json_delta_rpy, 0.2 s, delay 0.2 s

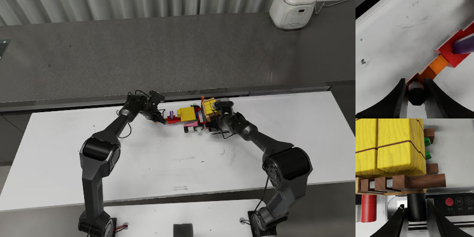R 403 -191 74, 49 6 -87, 7 -100 -2, 18. L 455 99 71, 29 -23 -93, -64 -77 -1, 16. Camera -98 10 933, 53 -1 -85, -5 -100 -2

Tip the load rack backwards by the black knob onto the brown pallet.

{"right": {"position": {"x": 0.0, "y": -0.7, "z": -4.5}, "grip": 0.00}, "left": {"grip": 0.00}}
